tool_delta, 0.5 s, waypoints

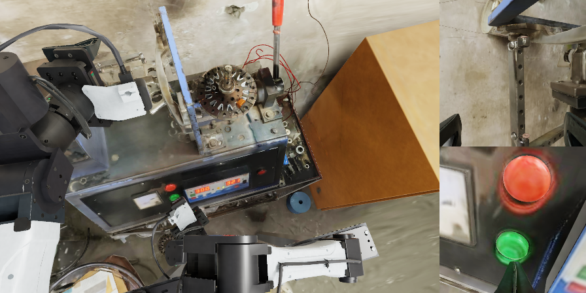R -122 835 63, -48 52 71, 82 -1 57, 0. L -187 382 249, 16 44 88, 11 88 -46, 79. Camera 1015, 0 96 29, 100 0 0

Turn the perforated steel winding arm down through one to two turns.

R500500500 L500500541500499499471
